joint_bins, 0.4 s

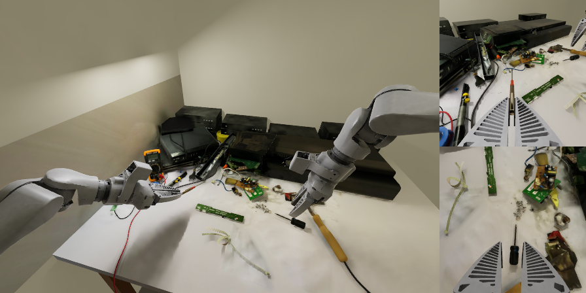R joints 30 -78 -109 -129 57 -63 30, 281 -226 83, 10 24 -97, 90 -43 -1, 42. L joints 88 49 -12 -122 -26 39 -48, 343 186 84, 49 -64 -59, -79 -61 0, 9. Base. Camera -115 28 586, 84 0 -54, 0 -100 0

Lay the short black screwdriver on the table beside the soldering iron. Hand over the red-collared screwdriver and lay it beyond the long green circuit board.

133 131 132 129 123 151 147 93 92 143 163 149 128 110 98 0 128 128 128
